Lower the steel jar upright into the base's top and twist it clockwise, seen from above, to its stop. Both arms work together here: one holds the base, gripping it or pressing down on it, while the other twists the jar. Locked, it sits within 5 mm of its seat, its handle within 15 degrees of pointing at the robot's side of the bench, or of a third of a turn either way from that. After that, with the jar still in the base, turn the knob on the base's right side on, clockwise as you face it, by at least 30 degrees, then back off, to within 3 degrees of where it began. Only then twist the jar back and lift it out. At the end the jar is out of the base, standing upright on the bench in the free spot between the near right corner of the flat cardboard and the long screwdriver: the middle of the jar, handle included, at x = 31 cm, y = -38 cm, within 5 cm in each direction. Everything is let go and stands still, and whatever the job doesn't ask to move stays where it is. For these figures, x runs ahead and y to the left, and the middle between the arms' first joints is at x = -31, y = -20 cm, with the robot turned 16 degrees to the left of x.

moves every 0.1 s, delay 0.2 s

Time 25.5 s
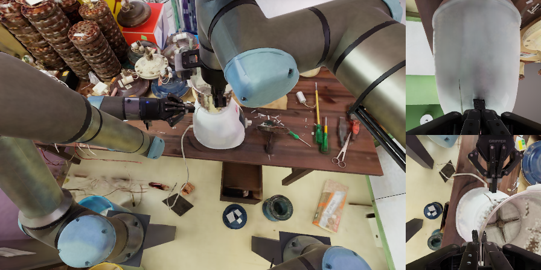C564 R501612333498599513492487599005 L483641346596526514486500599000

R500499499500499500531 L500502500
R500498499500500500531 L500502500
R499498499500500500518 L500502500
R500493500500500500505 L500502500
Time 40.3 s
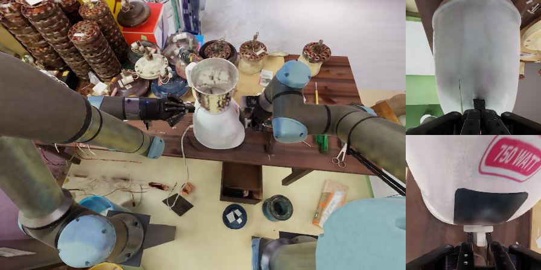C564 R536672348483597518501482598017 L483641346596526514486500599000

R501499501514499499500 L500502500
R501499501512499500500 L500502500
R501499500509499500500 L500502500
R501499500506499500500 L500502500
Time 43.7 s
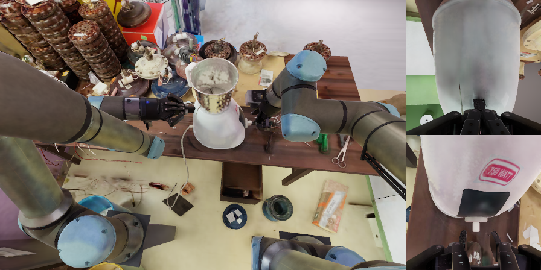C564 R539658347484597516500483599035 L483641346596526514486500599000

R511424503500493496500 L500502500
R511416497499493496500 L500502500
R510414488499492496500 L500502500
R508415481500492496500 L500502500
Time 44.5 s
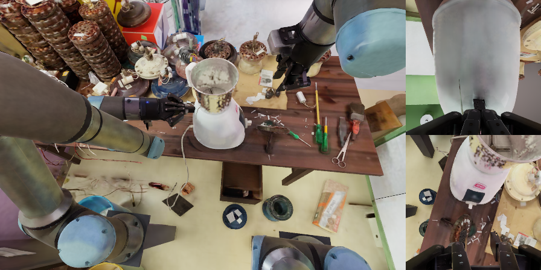C564 R545603341490599513482485597035 L483641346596526514486500599000

R501485493 L500502500
R499496498 L500502500
L500502500
L500502500
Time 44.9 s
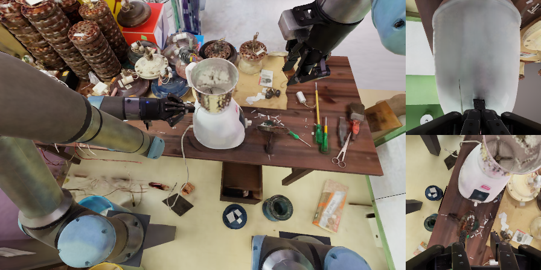C564 R546595337492599513479486597035 L483641346596526514486500599000

L500502500
L500502500
L500502500
L500502500
L500502500
L500502500
L500502500
L500502500
L500502500
L500502500
R492501500 L500502500
R470503502499498499500 L500502500
R441507502499496498500 L500502500
R418511499499494497500 L500502500
R410512493500494497500 L500502500
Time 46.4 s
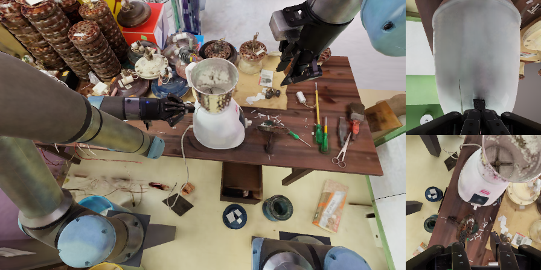C564 R536595337493599512476487596035 L483641346596526514486500599000

R418511489500495497500 L500502500
R443508490501496498500 L500502500
R473505495 L500502500
R494502499 L500502500
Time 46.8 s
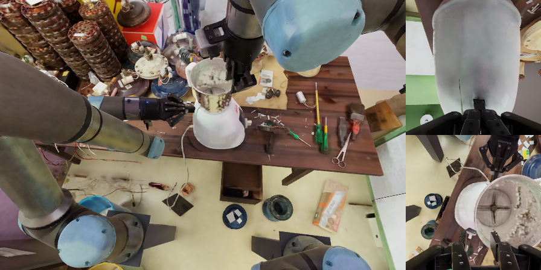C564 R506599334495599512469487594035 L483641346596526514486500599000

R501502500 L500502500
R501502500 L500502500
L500502500
L500502500
L500502500
L500502500
L500502500
L500502500
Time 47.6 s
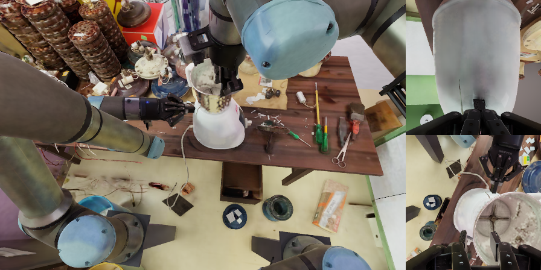C564 R505599334495599512469487594035 L483641346596526514486500599000

L500502500
L500502500
L500502500
L500502500
R500506500499500500491 L500502500
R500512500499500500491 L500502500
R500516500500500500492 L500502500
R499516500 L500502500
R499515500 L500502500
R499515499 L500502500
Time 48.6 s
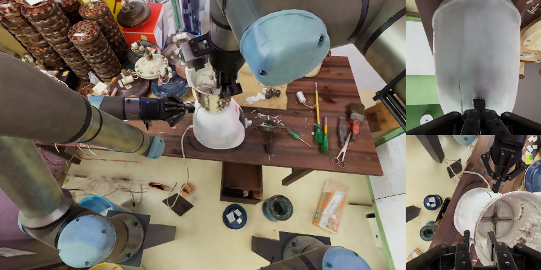C564 R505604334496599512469487594027 L483641346596526514486500599000

R500515499 L500502500
R500514499 L500502500
R499511500 L500502500
R499510500 L500502500
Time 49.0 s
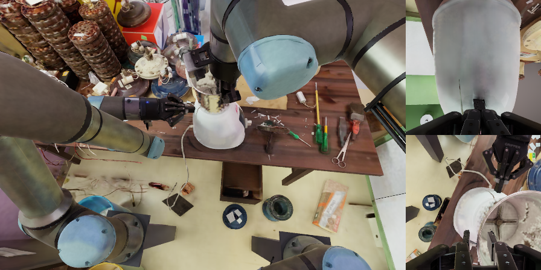C564 R505610333496599512469487594027 L483641346596526514486500599000

R499506500500500499486 L500502500
R500503499499500499486 L500502500
R499500500499500500474 L500502500
R499499500500500500487 L500502500
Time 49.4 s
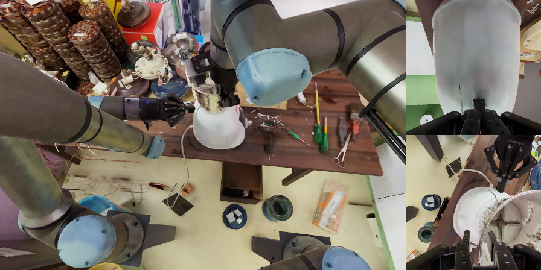C564 R505613333496599512469487594014 L483641346596526514486500599000

R499500500500500500488 L500502500
R500500500500500500495 L500502500
R500500500500500500495 L500502500
R500500500500500500495 L500502500
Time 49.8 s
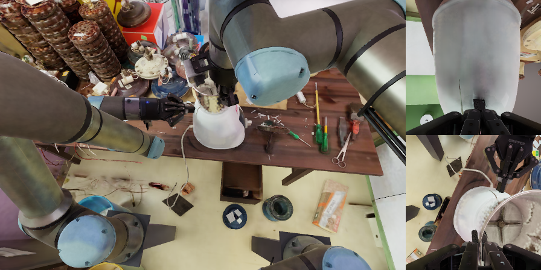C564 R505613333496599512469488594005 L483641346596526514486500599000

L500502500
L500502500
L500502500
L500502500
R500499500 L500502500
L500502500
L500502500
R499499500 L500502500
R500498500500498501495 L500502500
R502498501500496501495 L500502500
R503498501500493501495 L500502500
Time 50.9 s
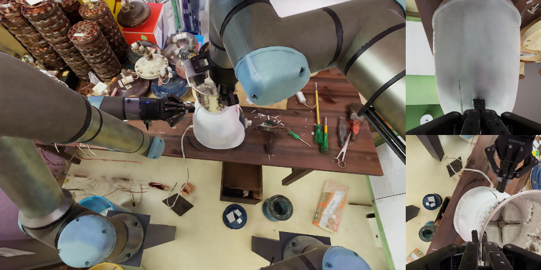C564 R505612333497599512468488594005 L483641346596526514486500599000

R504499502500492500495 L500502500
R505499502500489500495 L500502500
R507499503500488500495 L500502500
R507499503501486500495 L500502500
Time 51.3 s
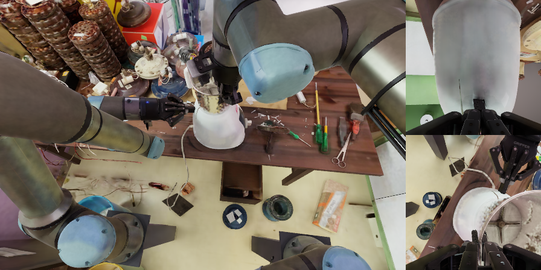C564 R506612334495599511459488590005 L483641346596526514486500599000

R507499504501487500495 L500502500
R506499504501487500495 L500502500
R506499505500487500495 L500502500
R506499505500487500495 L500502500
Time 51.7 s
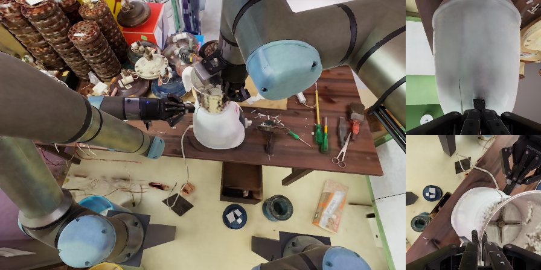C564 R509612335493599510444488582005 L483641346596526514486500599000

R506499505500486501495 L500502500
R505499505500487501495 L500502500
R505499506500487500495 L500502500
R505499506500487500495 L500502501
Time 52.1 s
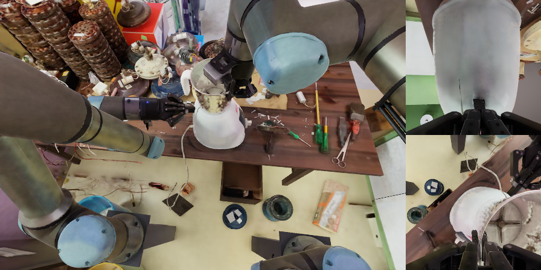C564 R511612337491599509431488571005 L483641346596526513486500599000

R505499506500486500495 L500502500
R505499506500487500495 L500502500
R504500507500487500495 L500502500
R504500507500487500495 L500502500
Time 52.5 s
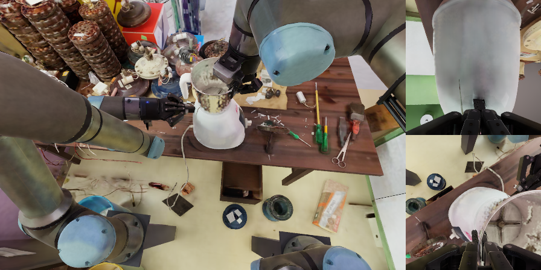C564 R513612339490599507420488558005 L483641346596526513486500599000

R504500507500486500495 L500502500
R504500507500487500495 L500502500
R504500507500487500495 L500502500
R503500507500487501495 L500502500
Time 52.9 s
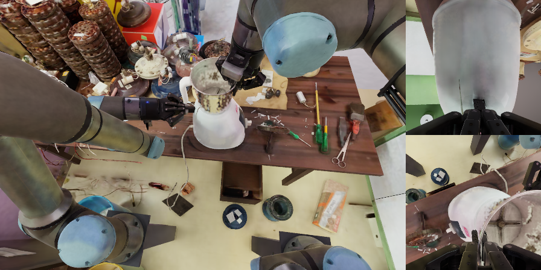C564 R514612341489599505411488544005 L483641346596526513486500599000

R502500507500487501495 L500502500
R502500507500488500495 L500502500
R502500506500490500495 L500502500
R502497504500494500495 L500502500
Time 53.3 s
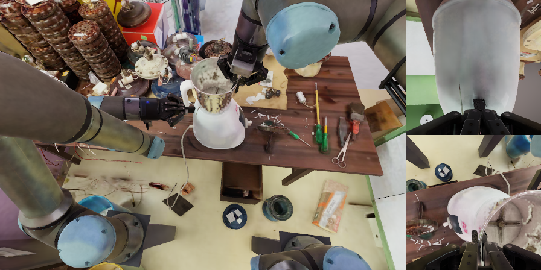C564 R515612344488599503405487529005 L483641346596526513486500599000

R501495502 L500502500
R500491501 L496499500
R500489501 L492495499
R500486501 L489491499500500500540
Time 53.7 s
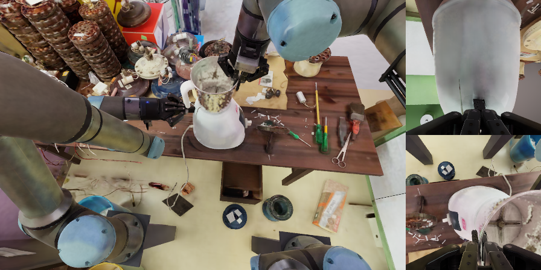C564 R516610344488599503404488524005 L483641346596526513486500599000

R500485500 L490488498500501500540
R500485500 L490488499500501500540
R500485500 L490488498500500500540
R500485501 L490489498501500500540
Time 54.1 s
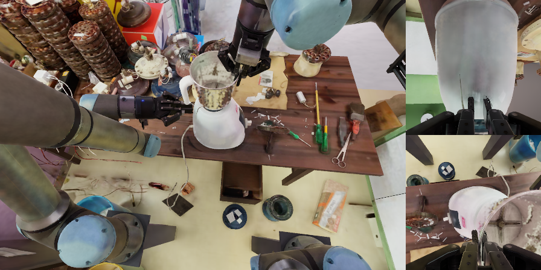C564 R516605344488599503404488524005 L479638346596526513487501599028

R500485501 L490489498501500500540
R499485501 L489489498500500500534
R500485500 L489488498500500500521
R500491500 L493492499500500500508
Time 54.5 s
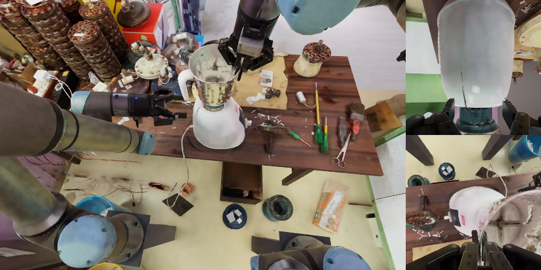C564 R516599345488599503404488524005 L476634345596526513487500599079

R500497500 L498496499
hold
hold
hold
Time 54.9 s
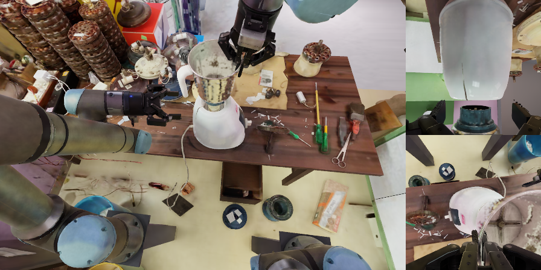C564 R516597345488599503404488524005 L474632345596526513487500599088

hold
R512500506
R546501517500501500495
R589501528500503499495
R622500529500504499495
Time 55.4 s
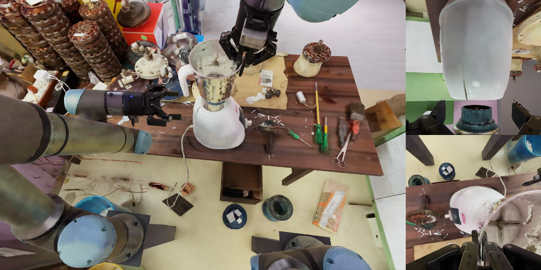C564 R521597347488599503404487524005 L474632345596526513487500599088

R631500520500504499495
R619500508
R581500500500502500495
R538500498
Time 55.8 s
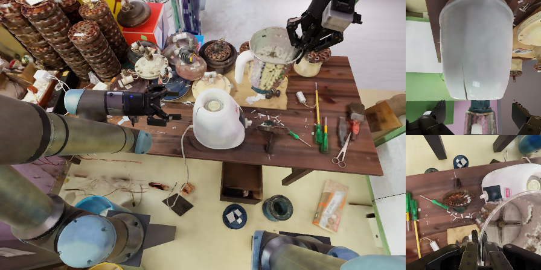C564 R566598355489599503405488528005 L474632345596526513487500599088

R509499500
hold
hold
hold
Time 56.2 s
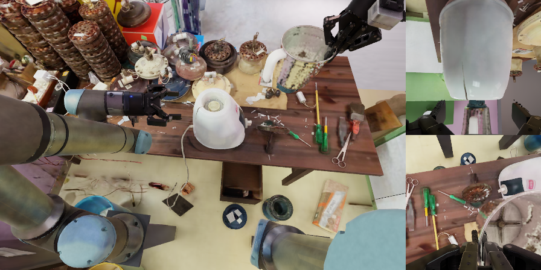C564 R575598355489599503405488529005 L474632345596526513487500599088

hold
R504507503
R517527510
R535554518
R550578520500502500495
R558592515
R558596507
R551589499500501500495
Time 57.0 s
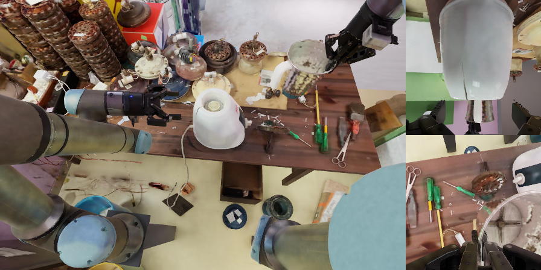C564 R591623362489599504406488530005 L474632345596526513487500599088

R539572494
R525547493
R511521496
R503506498
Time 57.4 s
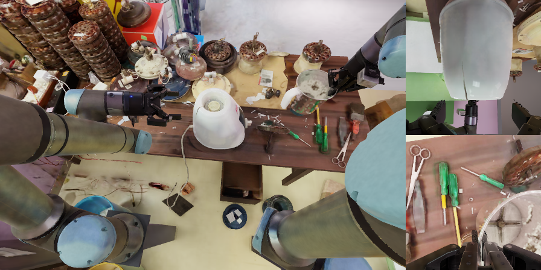C564 R607650361489599504406488531005 L474632345596526513487500599088

hold
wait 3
R500504499
R500508500
R500511500
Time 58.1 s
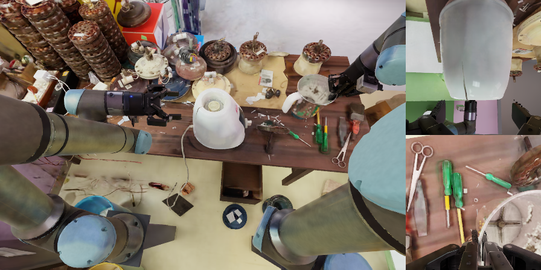C564 R607652360489599504406488531005 L474632345596526513487500599088

R500512500
R500510499
R500509500
R500507500
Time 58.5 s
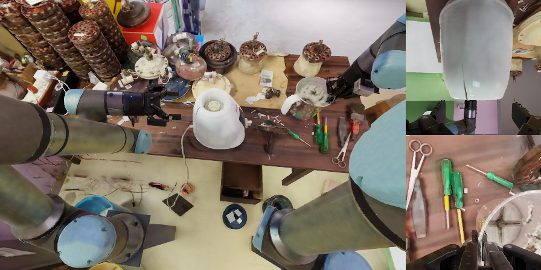C564 R607655360489599504406488531005 L474632345596526513487500599088

R500506500
R500503500
R500502500
R500501500500501500535
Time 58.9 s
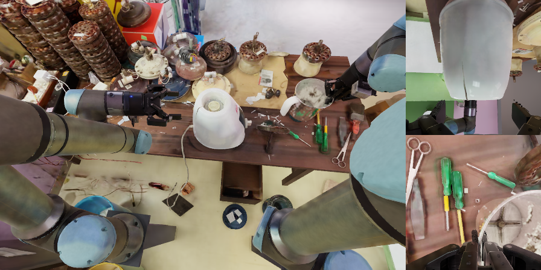C564 R607657360489599504406488531005 L474632345596526513487500599088

R500501500500501500535
R500500500500501500535
R500500499500500500522
R500494499500500500519
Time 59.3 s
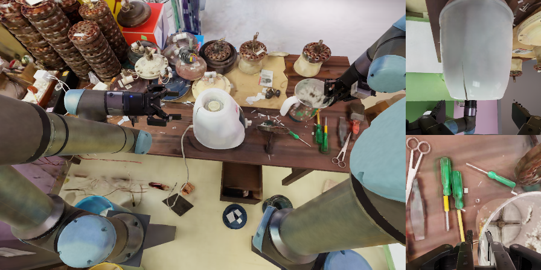C564 R607657360489599504406488532032 L474632345596526513487500599088

R500489500500500500510
R500483501500500500510
R500483501
R500483500500500500537
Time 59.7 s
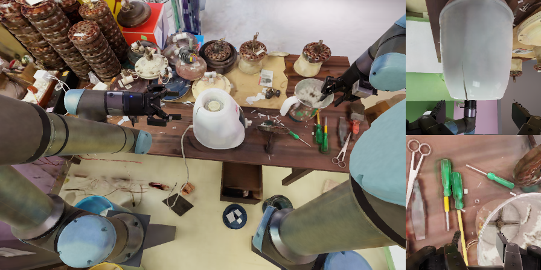C564 R607655360489599504406488532051 L474632345596526513487500599088

R500483500500500500537
R500483501500500500537
R500483501500500500524
R500489501500500499510
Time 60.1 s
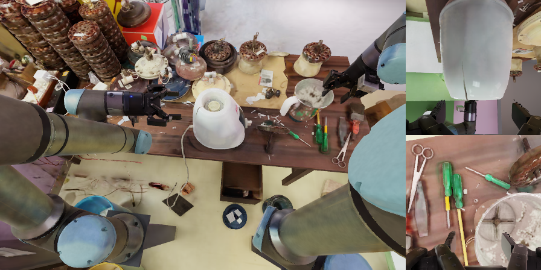C564 R607649360489599504406488532078 L474632345596526513487500599088

R500494501
hold
hold
hold
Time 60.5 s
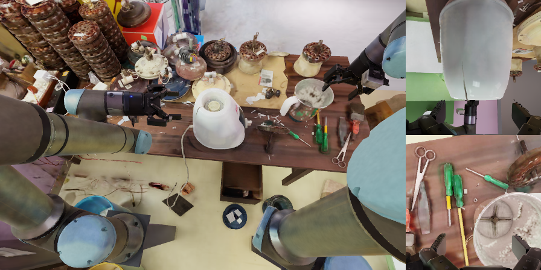C564 R607646360489599504406489532088 L474632345596526513487500599088

R508486499
R525457495
R539432488
R535436486
R518466491
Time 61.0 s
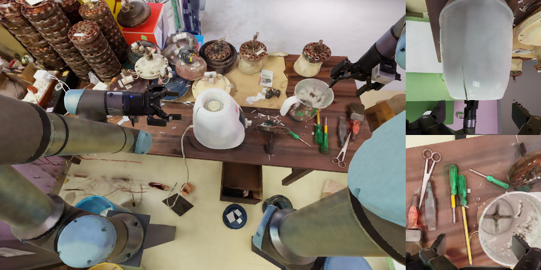C564 R614634359489599504406489532088 L474632345596526513487500599088

R505491497
hold
hold
hold
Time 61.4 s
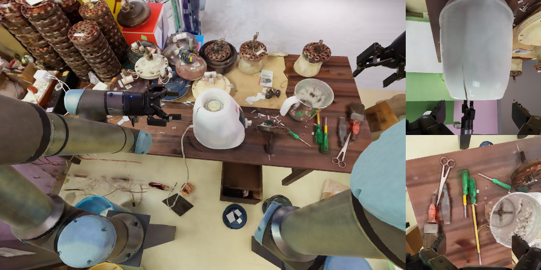C564 R619625356489599504406489532088 L474632345596526513487500599088

hold
hold
hold
hold
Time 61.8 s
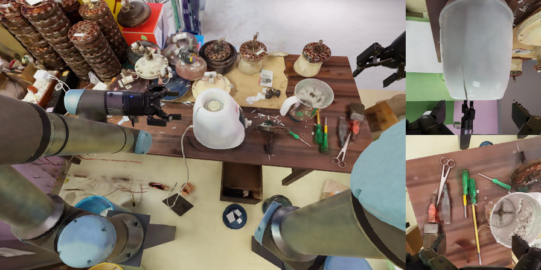C564 R619625356489599504406489532088 L474632345596526513487500599088

hold
hold
hold
hold
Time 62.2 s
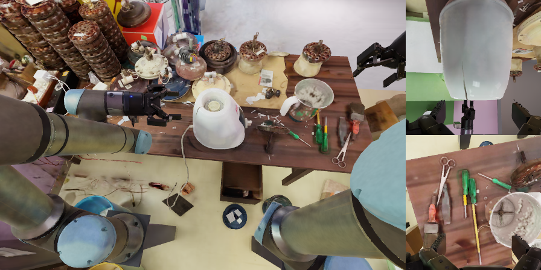C564 R619625356489599504406489532088 L474632345596526513487500599088

hold
hold
hold
hold
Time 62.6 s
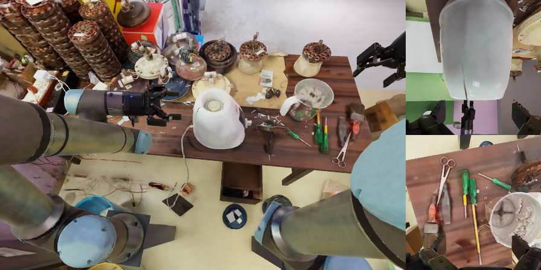C564 R619625356489599504406489532088 L474632345596526513487500599088

done
